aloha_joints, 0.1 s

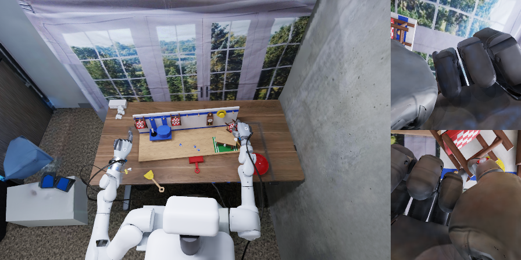R joints -57 -13 1 -113 -62 -10 22, 647 -268 215, 61 21 -76, -72 55 -42, 6, tips -50 -150 238, -48 -162 238, -21 -128 155, -1 -126 152, 16 -134 143. L joints 94 32 -32 -124 98 -5 13, 499 422 273, 76 51 -41, 60 -29 75, 92, tips -86 121 215, -87 229 213, -33 154 119, -11 157 116, 4 170 108. Camera -157 -15 1381, 55 0 -83, 1 -100 0
[1.645, 0.564, -0.555, -2.164, 1.707, -0.081, 0.231, 0.98, -0.086, 0.121, 0.215, -0.087, 0.229, 0.213, -0.033, 0.154, 0.119, -0.011, 0.157, 0.116, 0.004, 0.170, 0.108, -0.989, -0.225, 0.022, -1.980, -1.084, -0.176, 0.388, 0.07, -0.050, -0.150, 0.238, -0.048, -0.162, 0.238, -0.021, -0.128, 0.155, -0.001, -0.126, 0.152, 0.016, -0.134, 0.143]

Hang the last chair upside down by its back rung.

[1.645, 0.564, -0.555, -2.164, 1.707, -0.081, 0.231, 1.00, -0.086, 0.121, 0.215, -0.087, 0.229, 0.213, -0.033, 0.154, 0.119, -0.011, 0.157, 0.116, 0.004, 0.170, 0.108, -0.965, -0.167, -0.012, -1.991, -1.060, -0.215, 0.413, 0.00, -0.050, -0.150, 0.238, -0.048, -0.162, 0.238, -0.021, -0.128, 0.155, -0.001, -0.126, 0.152, 0.016, -0.134, 0.143]
